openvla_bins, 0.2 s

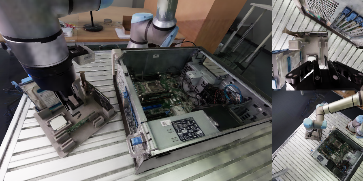R -184 53 339, -12 68 72, 75 54 -39, 24. Camera 414, 12 -69 -72

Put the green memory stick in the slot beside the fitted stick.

128 127 128 128 128 128 72
